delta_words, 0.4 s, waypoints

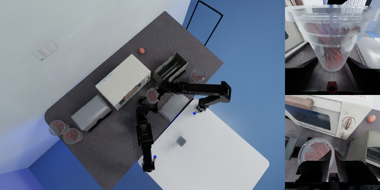R 103 1180 374, -58 77 27, 43 0 90, 11. L 74 1291 312, 49 31 81, 86 0 -52, 86. Camera 1314, 0 96 26, 100 0 0

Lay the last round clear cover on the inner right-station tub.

R right 1 down 1 tipaway 0 open 11 L close 9
